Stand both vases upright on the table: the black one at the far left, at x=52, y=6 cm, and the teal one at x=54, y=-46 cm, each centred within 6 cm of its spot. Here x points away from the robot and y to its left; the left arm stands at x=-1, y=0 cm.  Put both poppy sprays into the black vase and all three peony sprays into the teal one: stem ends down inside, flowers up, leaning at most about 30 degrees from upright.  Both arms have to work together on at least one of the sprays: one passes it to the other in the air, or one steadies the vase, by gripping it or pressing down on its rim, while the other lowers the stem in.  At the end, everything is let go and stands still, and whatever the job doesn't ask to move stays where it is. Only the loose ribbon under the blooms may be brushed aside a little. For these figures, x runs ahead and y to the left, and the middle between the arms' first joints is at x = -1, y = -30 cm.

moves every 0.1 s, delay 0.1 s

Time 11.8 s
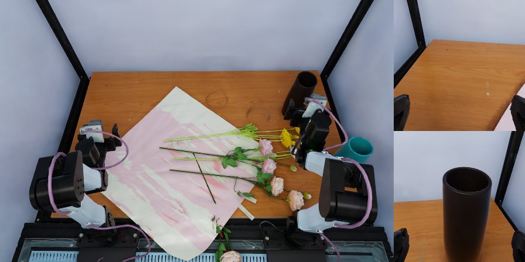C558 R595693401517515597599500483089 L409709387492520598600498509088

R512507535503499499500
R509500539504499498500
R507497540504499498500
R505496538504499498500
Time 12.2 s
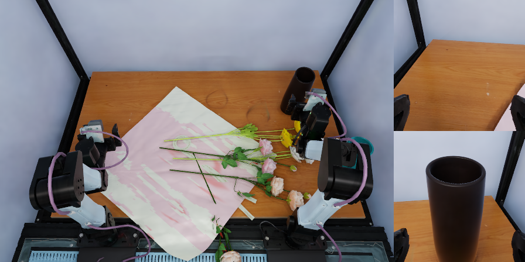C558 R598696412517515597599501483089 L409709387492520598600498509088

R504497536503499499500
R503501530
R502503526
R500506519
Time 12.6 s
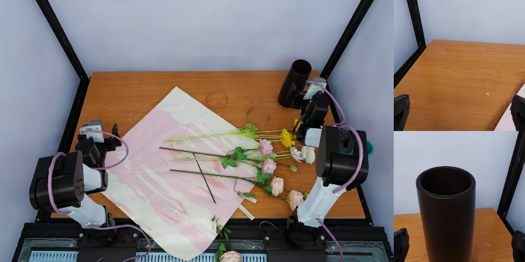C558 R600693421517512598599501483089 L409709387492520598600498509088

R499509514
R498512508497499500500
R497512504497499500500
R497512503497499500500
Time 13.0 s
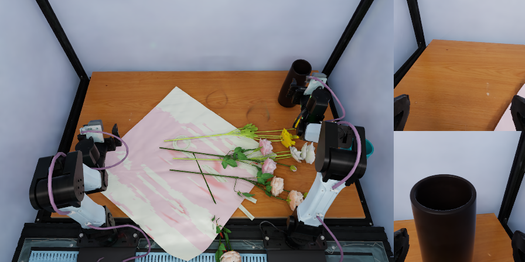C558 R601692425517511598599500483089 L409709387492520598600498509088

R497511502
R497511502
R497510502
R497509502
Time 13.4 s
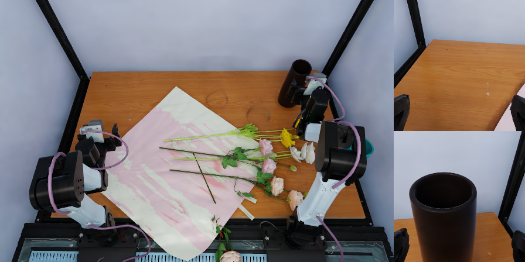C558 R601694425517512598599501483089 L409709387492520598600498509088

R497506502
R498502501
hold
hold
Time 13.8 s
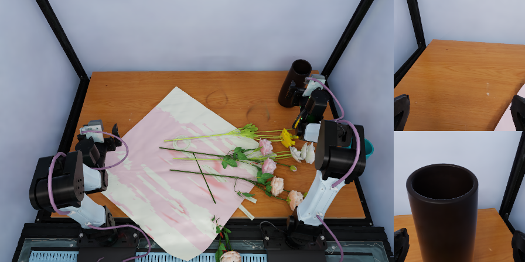C558 R601696426517513598599500483089 L409709387492520598600498509088

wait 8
R498498501
R496498502
R494498505
R490499508
R490500514
R491503518
R498506524
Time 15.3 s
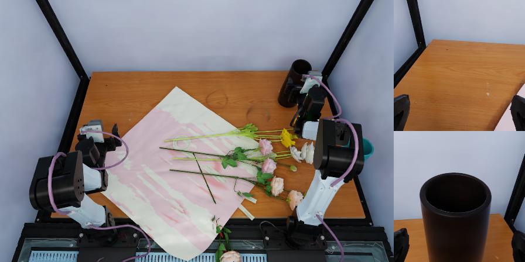C558 R598693429514511598599500486089 L409709387492520598600498509088

R502507527498502500500
R505508526497502500500
R506509523497502500500
R505509516497502501500
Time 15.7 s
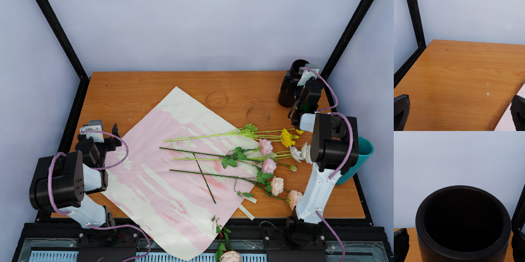C558 R598693438514510598599500486089 L409709387492520598600498509088

R504508511497502501500
R503509505497502501500
R502508502497502500500
R502507500498502500500
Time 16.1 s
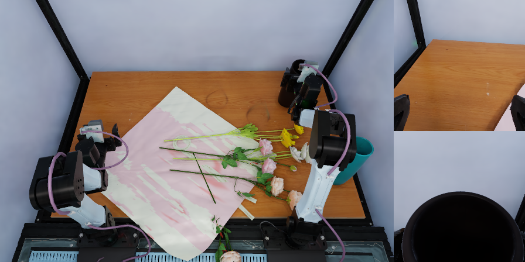C558 R598694441514511598599500486089 L409709387492520598600498509088

R502507500498502500500
R502507500498502500500
R502506500498502500500
R502506500
R501503500
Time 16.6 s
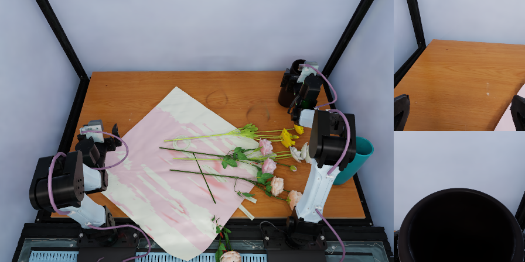C558 R598695441515512598599500485089 L409709387492520598600498509088

hold
hold
hold
hold
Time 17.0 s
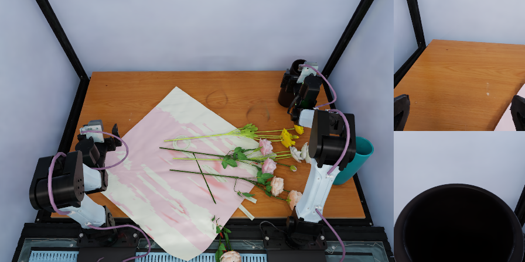C558 R599696441516513598599500484089 L409709387492520598600498509088

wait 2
R500500500500500500480
R500499500500500500480
R500499500500500500487
R500500500500500500487
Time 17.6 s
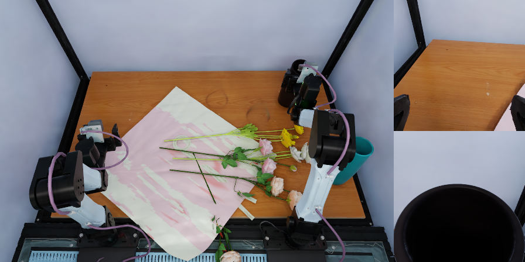C558 R599695441516513598599500484082 L409709387492520598600498509088

R500500499500500500487
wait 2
R499497500
R499495499
R493491498500499500490
R487487497500497500490
R473483495500495500490
R461479492500492501490
R443478488501488501490
R430478485502485501490
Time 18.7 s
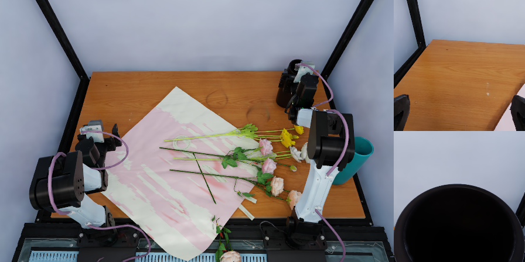C558 R594695441515515598599498485082 L409710387492520598600498509088

R424477483503483502490
R423477483504482502490
R425477482505482503490
R426476481506483503490
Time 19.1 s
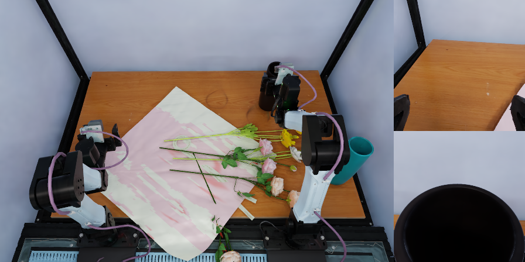C558 R569695437499519598600497502082 L409710387492520598600498509088

R426475481506483504490
R425475481506483504490
R431478482506483505490
R437481482506485505490
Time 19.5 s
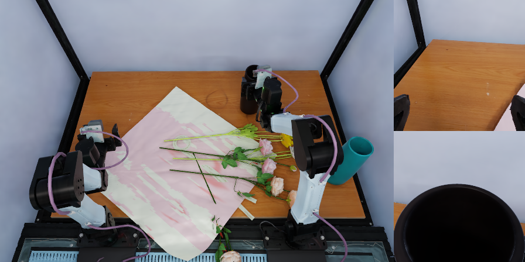C558 R550695434486519597599496515082 L409710387492520598600498509088

R451486485506487505490
R462491488506490505490
R475496491506493505490
R484500494505495505490
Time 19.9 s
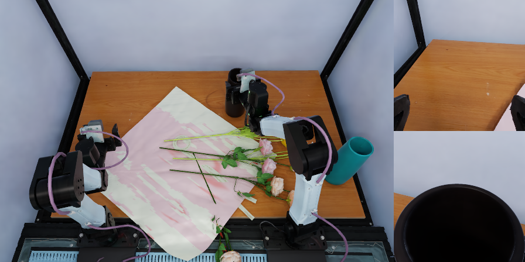C558 R535695430475519595596497526082 L409710387492520598600498509088

R490501496505496505490
R493502496504497504490
R494502496503497504490
R494502495502497503490
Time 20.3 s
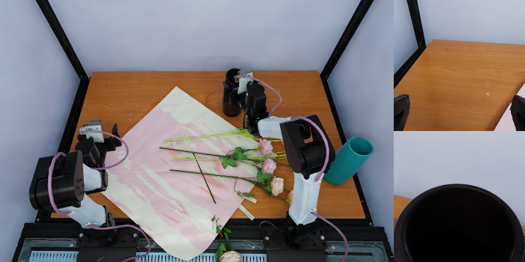C558 R533695430473515595596498527082 L409710387492520598600498509088

R495502495502497503490
R495502495501497503490
R495502495501497503490
R495502495501497503490
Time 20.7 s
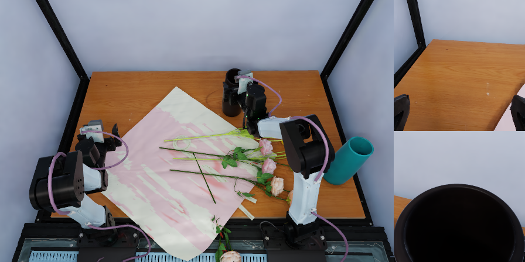C558 R533695430473515595596498527082 L409710387492520598600498509088

R495502496501497502490
R495501497501497502490
R495501498
R496501498
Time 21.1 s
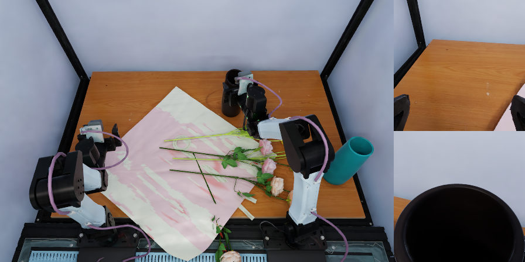C558 R533695429472513595596499528082 L409710387492520598600498509088

R497501499
R498501499
R498501500
hold
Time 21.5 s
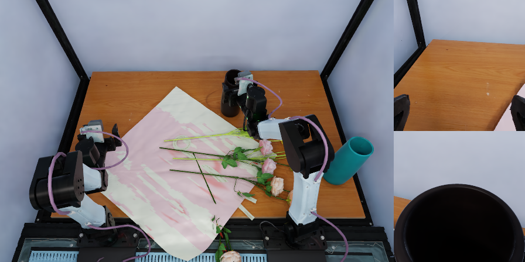C558 R532695429471512595596499529082 L409710387492520598600498509088

R499501500499500500514 L504497501
R499501500499500500507 L509494502
R499501499499500500506 L521486504
R502501500 L530476507
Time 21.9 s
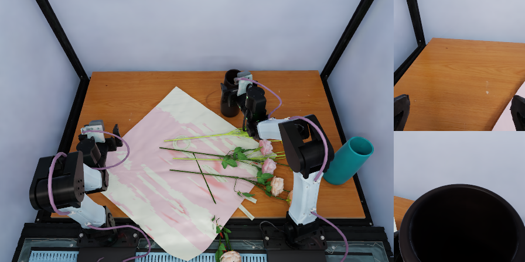C558 R531695429470512595595500530088 L410710387492521597600498509088

R505501493 L543467511502501500500
R507500486 L549463515502500499500
R512499472 L558467518501502499500
R516492460 L563472518499504499500
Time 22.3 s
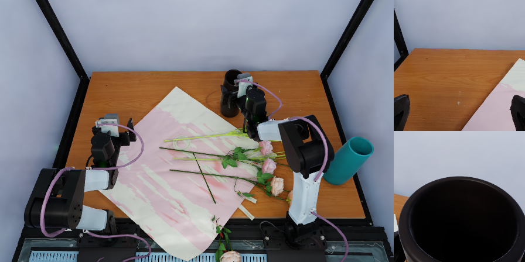C558 R532698427470514594595500531088 L427701390499518598600499501088

R525480448502503500500 L567480519499507499500
R533469443504505501500 L571485520500510499500
R544464440505508501500 L575493521500514499500
R552466440504511500500 L578495521501517499500
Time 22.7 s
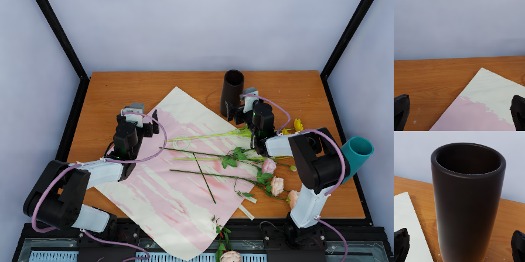C558 R536699409468519593595501532088 L451695395512518598599500488088

R560473439502514499500 L581490521503519499500
R569483440498517498500 L585484522504520498500
R572492439494520497500 L589481521505522497500
R573498438491522497500 L592481520506524497500
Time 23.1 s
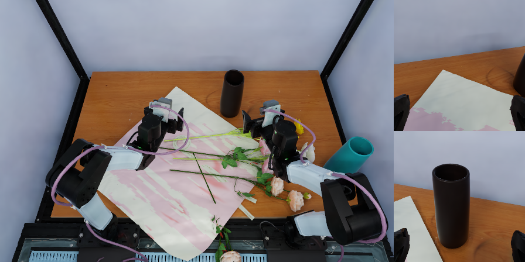C558 R550687388475513596597501525088 L476696401529519594596500470088

R573505437488525497500 L588485517505524498500
R574513436484528498500 L585489515504524500500
R574521437481530498500 L573489512503521500500
R573528437478532499500 L564489509503519500500
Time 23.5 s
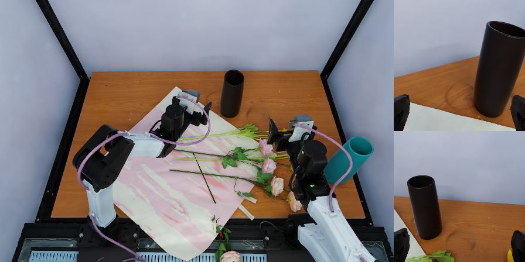C558 R570677369494508599600502506088 L502694407549515586587499451088

R572527438477534501500 L547491505503514500500
R570522438478536502500 L535493503502511501500
R566514439482537503500 L522494501502508501500
R561512441485537503500 L514493500502506500500
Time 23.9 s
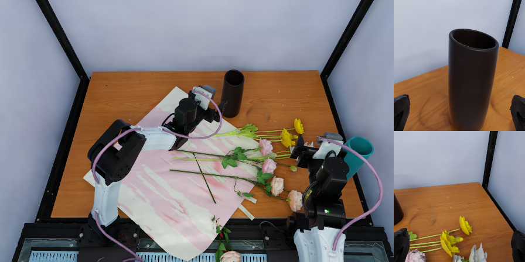C558 R594679350530522593595502469088 L516694409559514579580499440088

R550512449488532503500 L509492500502504500500
R542509457491528502500 L508492500502503500500
R528504468494520501500 L507492501502503500500
R519499476496514499500 L507492501502503500500
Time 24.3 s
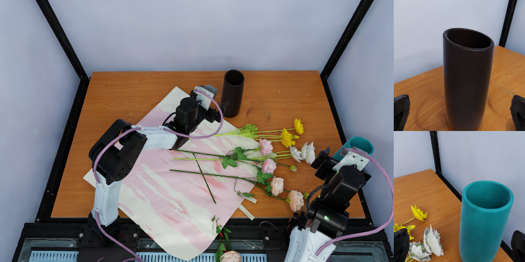C558 R607682338554530578582502443088 L516694409560515578579500439088

R510495484498508498500 L507492501502503499500
R506494489498506497500 L504495500
R504493491499504497500 L502499500
R503493492499504497500
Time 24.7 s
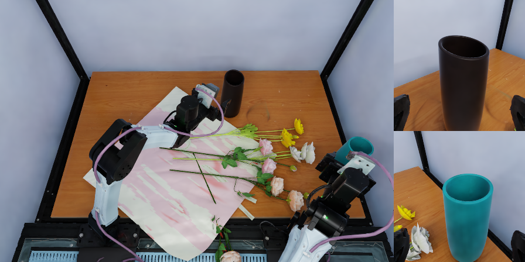C558 R610683336558533575578503438088 L518692409563513577578500437088

R505493491499504497500
R504493491499504497500
R504494492499504497500
R503496494499503497500
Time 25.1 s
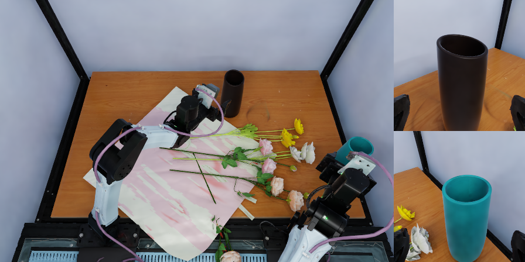C558 R610682335559532574577502437088 L518692409563513577577500437088

R502499496498502498500
R502501498
hold
hold
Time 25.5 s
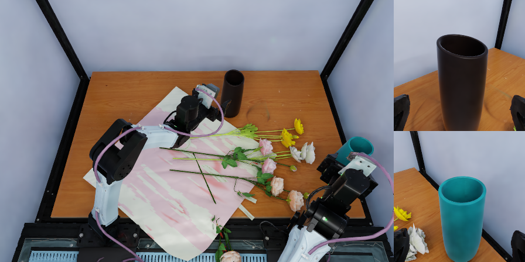C558 R611682334561531572576500435088 L518692409563513577577500437088

hold
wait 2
R502502503501500500500 L502500503
R504505505502500499500 L505501505
R508510511505500497500 L510502511
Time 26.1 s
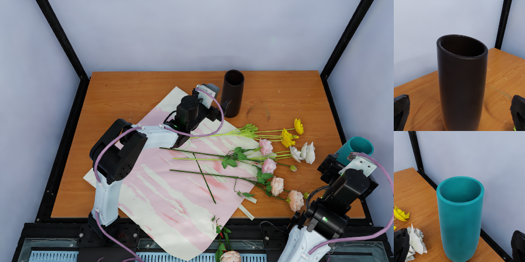C558 R611681333562531572576499435088 L518692410563513577577500437088

R513516516506500495500 L514504515
R518520522508500493500 L519506521
R522516526511500491500 L523508524
R524509529513499490500 L524509526498499502500
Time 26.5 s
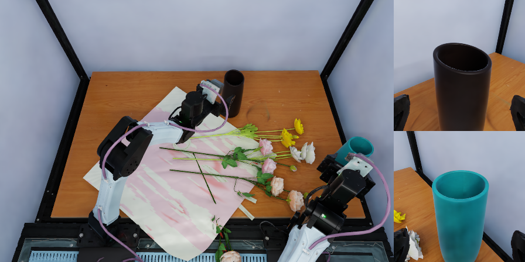C558 R614688337563529572576499435088 L523691415563510577577500437088

R526506531513499490500 L525510526497499502500
R524496530513499490500 L522510523497499503500
R523488528513499489500 L520510522497499503500
R518481524513499490500 L516511517497499503500
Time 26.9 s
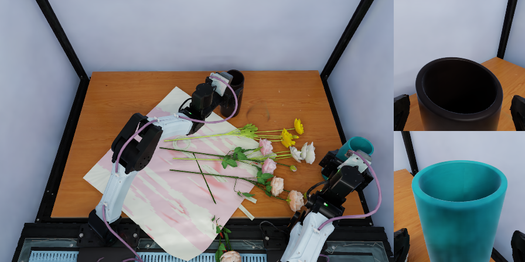C558 R623697347564525573575500434088 L532692425563510577577500436088

R515478520512499490500 L513511515497499503500
R510480513510499492500 L509511510497499503500
R506482509509499493500 L506509507497499502500
R503483505507499494500 L503508503497499502500
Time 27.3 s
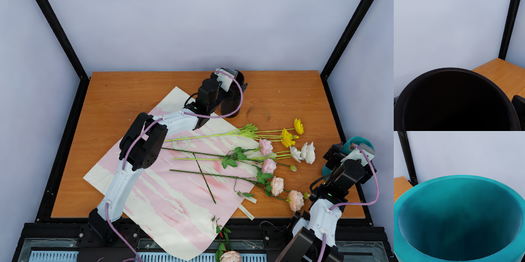C558 R627697352565520574575500434088 L535693429563510577577500436088

R501486503506499495500 L501506501498499502500
R500490501504499497500 L500506500
R499492501504499497500 L500505500
R499495501503499498500 L500505500
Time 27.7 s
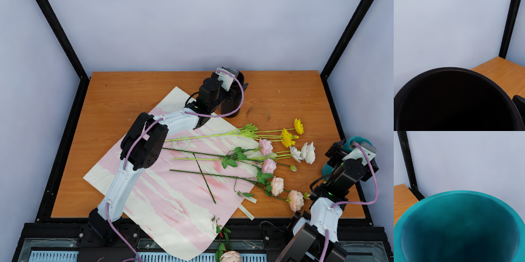C558 R627694353565515574575500434088 L536693430563512577577500436088

R499495501503499498500 L500505500
R499497500 L501504500
L501503500
R498503500
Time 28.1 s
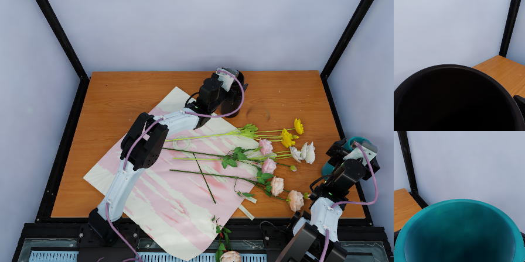C558 R627692353565512575575500434088 L536694430563513577577500436088

R499504499
R499505499
R499504499
R499503499
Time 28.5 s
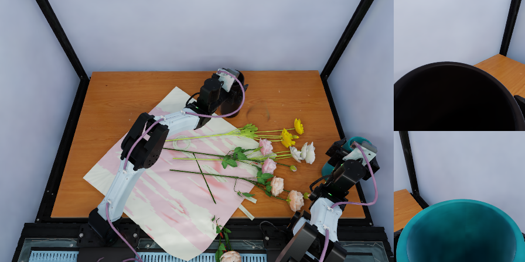C558 R627692353565511575576500435088 L536695430563513577577500437088

R500502500
hold
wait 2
R500501500499500500480 L500499500500500500480
R500501500499500500480 L500499500500500500480
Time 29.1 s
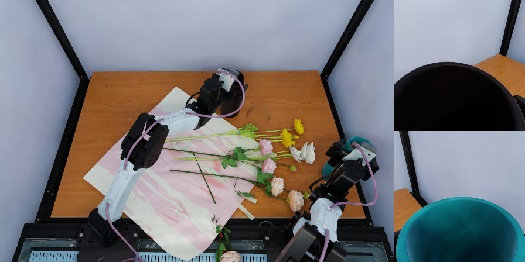C558 R627692353565512575576500435085 L536695430563513577577500437085

R500501500499500501487 L500499500500500500487
R500501500499500501489 L500499500500500500490
R500501500500500501489 L500500500500500500490
R500501500499500501489 L500499500500500500490
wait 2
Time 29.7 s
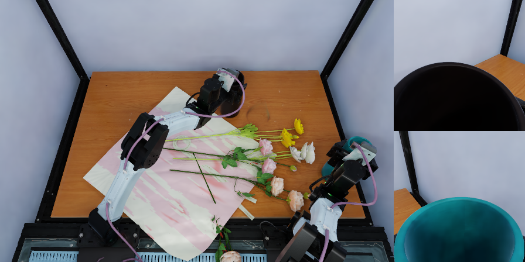C558 R627692353565512575576500435081 L536695430562513577578500437079

R500498500
R500495501 L500498500
R500485501 L500490500
R501475501 L500482500
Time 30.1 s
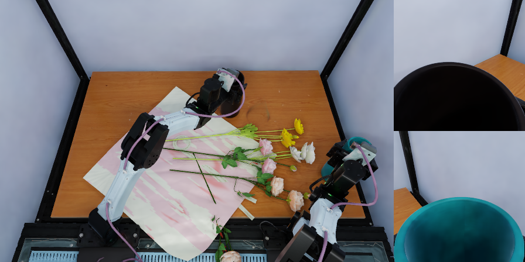C558 R627692352565513575576500435081 L536695430562514577578500437079

R501457501 L500468500
R501440502503500498490 L499453499
R499423504505498496490 L498434498
R497407508509497492490 L496415498504500497490
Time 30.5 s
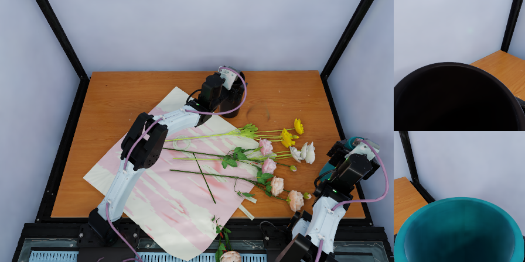C558 R626691352563526573576499435081 L536694430562519576578500437079

R487402517513491490490 L486403497506498495490
R478404524515486488490 L476391496509496492490
R463420536516478489490 L457386496513493490490
R451434546515471491490 L441382496515490488490
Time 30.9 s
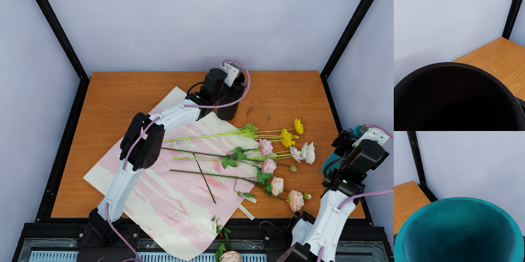C558 R623677355557528577580500440081 L535694429559533574578501437079

R443444553515466492490 L419387499519486486490
R439446556517464493490 L402396503520482486490
R438441558520463492490 L395407505521480486490
R437434559523463492490 L397413506522479486490
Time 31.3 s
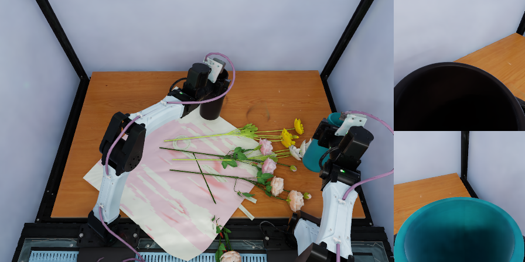C558 R606680369528535589595504469081 L515687428550537578584502446079

R437426561527462492490 L402414504524481486490
R436420562530461493490 L407413501525482486490
R434420562531460495490 L409409500526483487490
R431424561530459496490 L408407500527482488490
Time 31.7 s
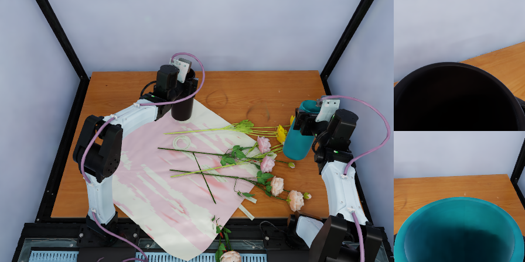C558 R586681387490536593599509507081 L481688429531539587594503465079

R428428559528458498490 L407408500527482489490
R427430557528458499490 L406413499527482490490
R427430555528458500490 L406419498526483492490
R427429553529458501490 L408425497525483494490
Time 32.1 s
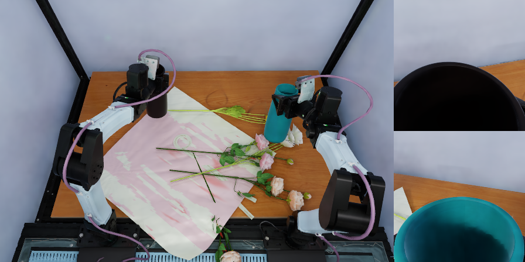C558 R570681403459533585591514538081 L456683430517535592598503481079

R427431551528457501490 L411429497524484495490
R427435548527457502490 L415431496525485496490
R433445539525460503490 L427438496525488497490
R439457530522463503490 L437444495525491498490
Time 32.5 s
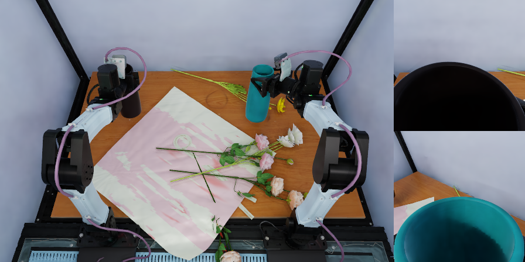C558 R551677422430525568572514568081 L426683430497535594600503502079

R451476516518469503490 L457455496525494499490
R461488508516475502490 L472464497525497500490
R474500499516482502490 L488476500525500501490
R482505496516487502490 L496487503525502501490
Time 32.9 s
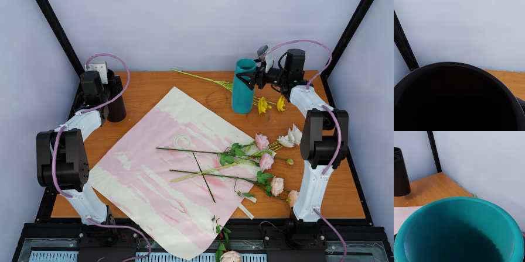C558 R538685431415521548552515584081 L410689427488534593599502512079

R487502495518490502490 L499492506524502501490
R489502495520491502490 L498492506523501501490
R489496495519492503490 L497490503520501501490
R491503497516494502490 L497496500515501500490
